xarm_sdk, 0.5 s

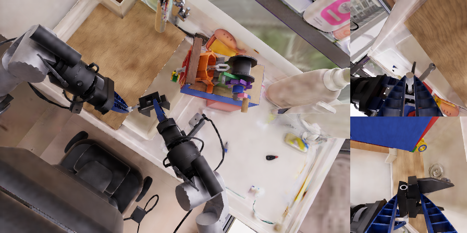R 342 -55 109, 48 76 -44, -4 -48 -88, 42. L 280 25 93, 7 -73 -68, 59 58 -56, 14. Camera 249 -71 743, 15 -8 -98, 56 -81 15
right.set_servo_cartesian([341.8, -55.1, 109.0, -116.5, -11.9, -26.5])
right.set_gripper_position(350)
left.set_servo_cartesian([279.9, 25.1, 92.7, -140.9, 28.2, 155.3])
left.set_gripper_position(113)

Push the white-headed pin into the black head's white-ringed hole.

right.set_servo_cartesian([341.9, -55.2, 108.9, -116.6, -11.8, -26.5])
right.set_gripper_position(0)
left.set_servo_cartesian([284.4, 21.6, 94.3, -141.0, 28.2, 155.3])
left.set_gripper_position(0)
